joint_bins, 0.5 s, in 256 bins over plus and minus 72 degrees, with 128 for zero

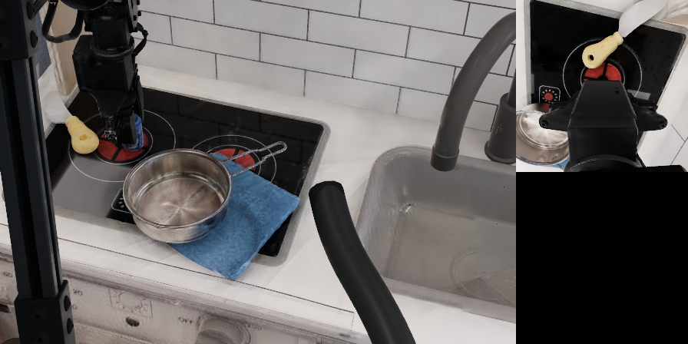R joints 20 27 8 5 57 -85, 340 124 32, 1 0 -100, 98 22 1, 21. Camera -187 -181 567, 67 22 -71, 31 -95 0

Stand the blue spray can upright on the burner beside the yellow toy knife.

128 127 129 128 126 128 65
